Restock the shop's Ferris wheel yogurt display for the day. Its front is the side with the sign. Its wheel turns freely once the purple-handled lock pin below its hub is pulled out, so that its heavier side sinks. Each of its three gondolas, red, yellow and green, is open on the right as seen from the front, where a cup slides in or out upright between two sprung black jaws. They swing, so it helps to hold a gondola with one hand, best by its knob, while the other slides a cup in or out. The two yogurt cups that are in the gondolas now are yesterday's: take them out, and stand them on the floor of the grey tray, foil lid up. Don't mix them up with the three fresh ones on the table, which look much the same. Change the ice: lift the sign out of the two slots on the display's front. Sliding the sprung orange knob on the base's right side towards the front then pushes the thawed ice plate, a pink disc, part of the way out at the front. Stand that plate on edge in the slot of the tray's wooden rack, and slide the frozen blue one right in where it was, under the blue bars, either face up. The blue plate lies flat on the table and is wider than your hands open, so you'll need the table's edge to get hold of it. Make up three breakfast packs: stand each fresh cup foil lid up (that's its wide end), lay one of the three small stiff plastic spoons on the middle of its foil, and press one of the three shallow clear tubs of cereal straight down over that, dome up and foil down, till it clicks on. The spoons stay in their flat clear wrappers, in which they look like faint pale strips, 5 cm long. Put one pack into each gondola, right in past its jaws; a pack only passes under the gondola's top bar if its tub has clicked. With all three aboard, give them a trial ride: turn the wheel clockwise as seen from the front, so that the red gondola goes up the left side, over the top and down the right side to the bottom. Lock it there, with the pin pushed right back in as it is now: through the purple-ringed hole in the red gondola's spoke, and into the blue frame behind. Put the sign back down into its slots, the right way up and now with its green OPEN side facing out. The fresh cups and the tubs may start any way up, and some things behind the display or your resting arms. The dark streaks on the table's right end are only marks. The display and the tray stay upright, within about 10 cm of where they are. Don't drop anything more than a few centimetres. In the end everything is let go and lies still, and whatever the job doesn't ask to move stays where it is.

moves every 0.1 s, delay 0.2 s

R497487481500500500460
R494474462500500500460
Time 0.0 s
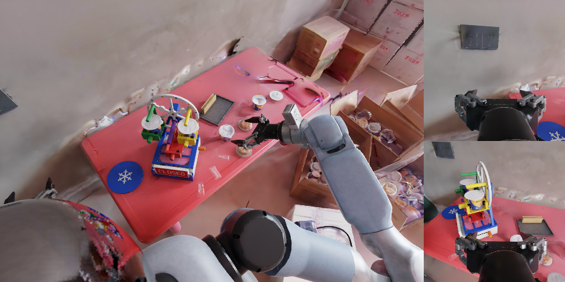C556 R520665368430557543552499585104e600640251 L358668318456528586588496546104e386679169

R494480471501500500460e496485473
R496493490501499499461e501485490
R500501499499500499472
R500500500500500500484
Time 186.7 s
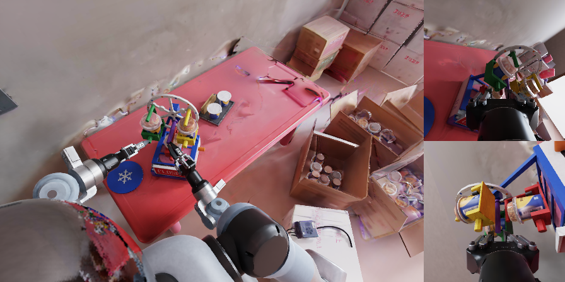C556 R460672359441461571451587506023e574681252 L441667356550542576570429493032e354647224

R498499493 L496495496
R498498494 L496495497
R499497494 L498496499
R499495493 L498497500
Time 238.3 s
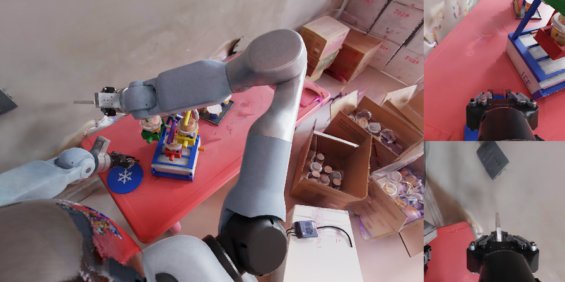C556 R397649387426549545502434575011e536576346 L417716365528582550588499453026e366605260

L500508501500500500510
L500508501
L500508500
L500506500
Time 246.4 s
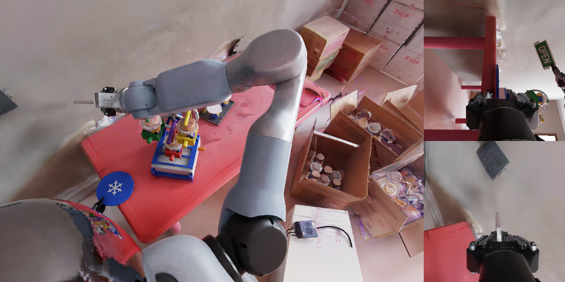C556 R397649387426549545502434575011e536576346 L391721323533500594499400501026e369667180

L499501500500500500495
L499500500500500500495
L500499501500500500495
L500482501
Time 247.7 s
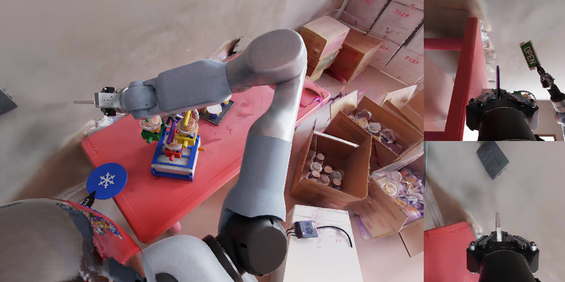C556 R397649387426549545502434575011e536576346 L391701323533501595499400501006e365658175

L608509503500524499495e506527525
L666508494500537499495e511539541
L609499493501524498495e508525527
L563494492501515499495e505514518
L526499497501507501495e502506509
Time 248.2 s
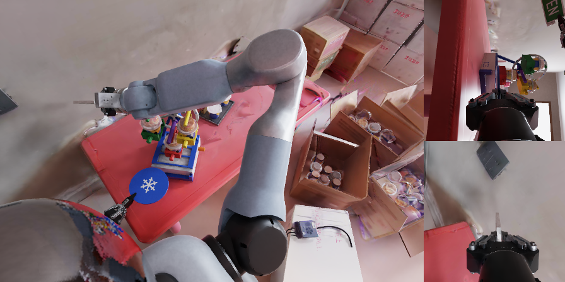C556 R397649387426549545502434575011e536576346 L432705322561501579499400502006e367667183

L516498498501503500495
hold
hold
hold
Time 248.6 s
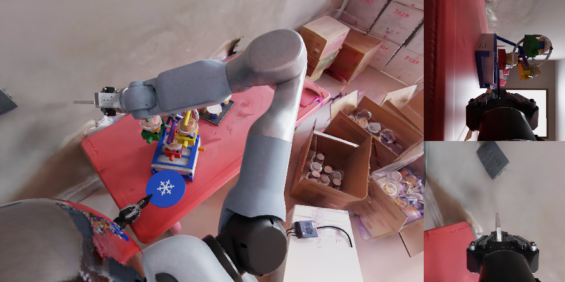C556 R397649387426549545502434575011e536576346 L443704321568501573500400501006e368670187

hold
L501501503
L501502506499500501495
L500503507
L499502508499500501495
L499504508e495498510
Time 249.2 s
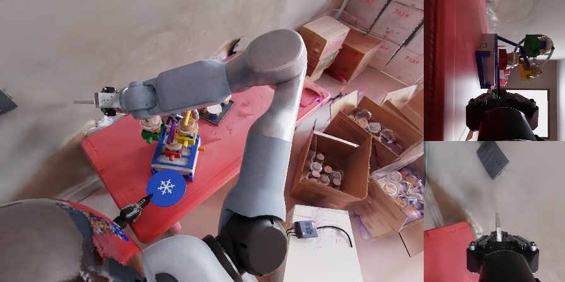C556 R397649387426549545502434575011e536576346 L443705322568502573501400502006e368670188

L499503507499500501495e495496510
L499503506
L500503507
L500503505
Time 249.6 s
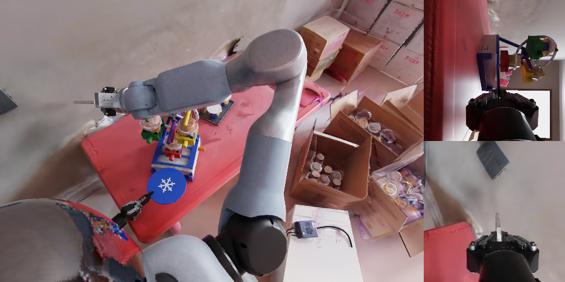C556 R397649387426549545502434575011e536576346 L443706325568504573502400503006e367670191

L500503506
L500503507
L500503508e497498511
L499502507e496497510
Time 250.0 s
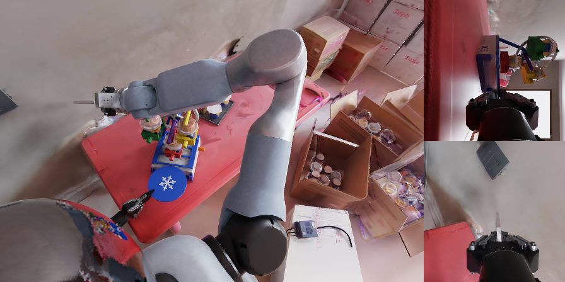C556 R397649387426549545502434575011e536576346 L444706327568504573502400503006e367671193

L499502504
L499503502
L499503501
L499503501
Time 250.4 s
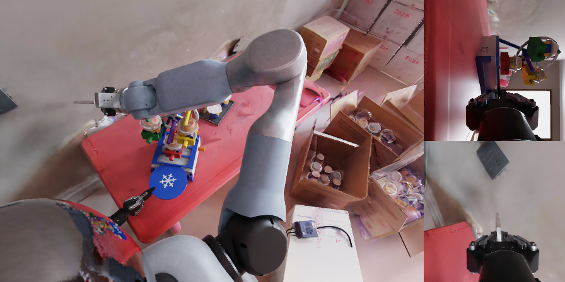C556 R397649387426549545502434575011e536576346 L444706329568504573502400503006e366671197

L498502500
L498502500
L499502500
L499502500
L499502500
L499502500
L499502500
L501502515
L503502530
L503502532
L502502532
L502502535
L502502532e503502532
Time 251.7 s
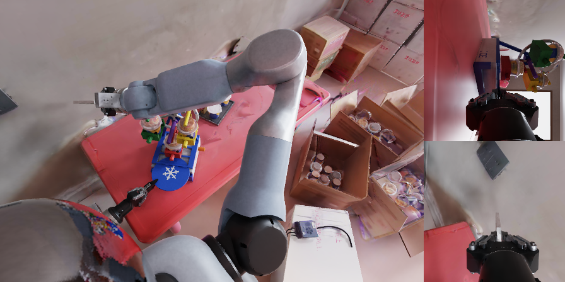C556 R397649387426549545502434575011e536576346 L446706339568504573502400503006e368673204

L501501517e499497520
L500501505
L499501501500500500514
L499501501500500500513
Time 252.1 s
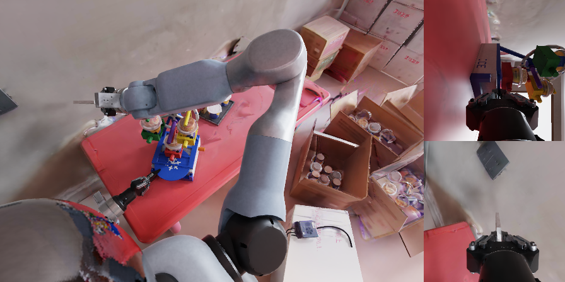C556 R397649387426549545502434575011e536576346 L446706349568504573502400503006e369674213

L488500492500500500511
L477498483
L479499485e487485489
L503497486501501499492e493492494
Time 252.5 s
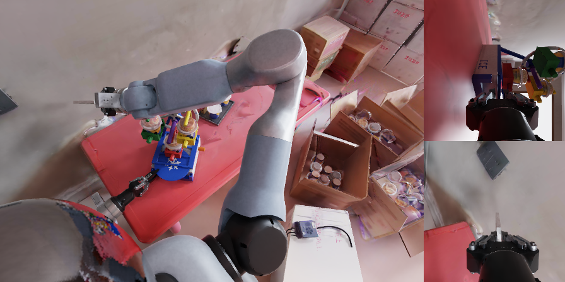C556 R397649387426549545502434575011e536576346 L443707347568505573502400504018e368673212

L520496485502501499492
L524497483502501498494
L515498489
L511498491500501499490
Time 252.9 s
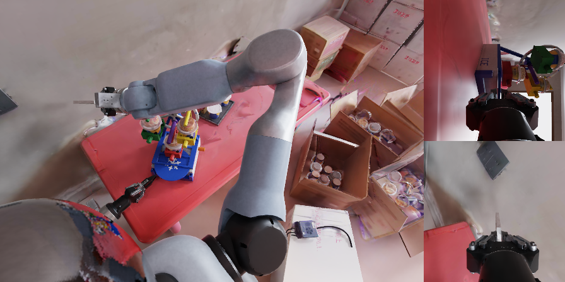C556 R397649387426549545502434575011e536576346 L443707341568504574502400503011e366671208

L510497492501500499490
L512498491
L511498492
L509497494
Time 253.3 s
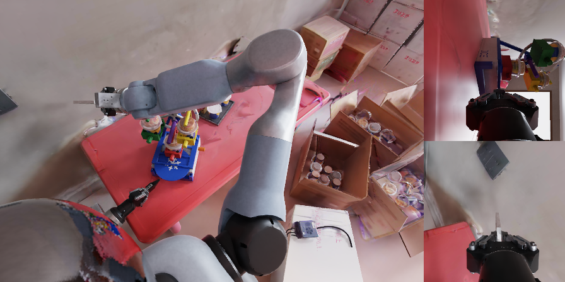C556 R397649387426549545502434575011e536576346 L447707338568502574501400502000e366671206

L508498494
L508498494
L508498494500501499500
L507498496
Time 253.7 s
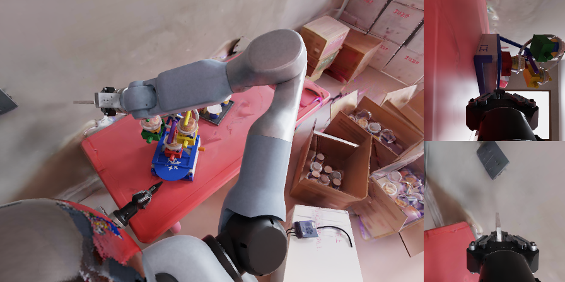C556 R397649387426549545502434575011e536576346 L450707336568502574501400502000e367672205

L504499497
L502498499
L502498499
L502498499
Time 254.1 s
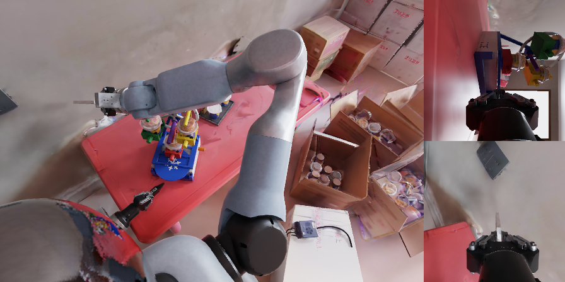C556 R397649387426549545502434575011e536576346 L452707334568502573501400502000e367672204

L502498499
L502498499
L502497499
L501498500
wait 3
L500499502
L501500504
L502500507
L502500509
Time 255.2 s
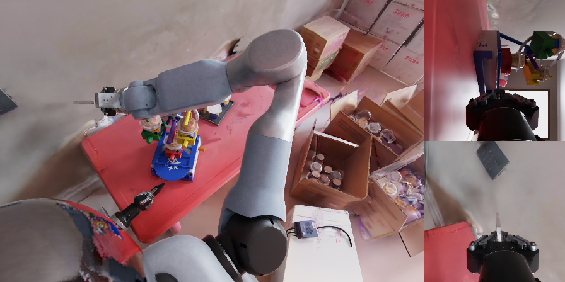C556 R397649387426549545502434575011e536576346 L452707335568501573500400502000e367672204

L501500510
L501500511
L501500511
L501499511
